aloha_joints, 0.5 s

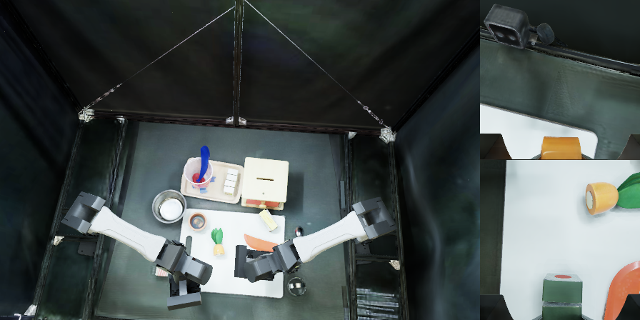R joints 14 100 69 -37 10 22, -129 -122 54, 1 41 -91, 100 -3 0, 34. L joints -16 107 81 -48 21 53, -174 115 64, -43 -9 -90, -19 98 -1, 37. Camera -266 -26 1324, 38 -1 -93, 3 -100 2
[-0.275, 1.871, 1.411, -0.840, 0.364, 0.930, 0.50, 0.249, 1.741, 1.198, -0.641, 0.172, 0.393, 0.46]

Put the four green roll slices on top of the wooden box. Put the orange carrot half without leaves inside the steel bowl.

[-0.147, 1.662, 1.269, -0.802, 0.299, 0.662, 0.29, 0.096, 1.671, 1.376, -0.819, 0.163, 0.377, 0.24]
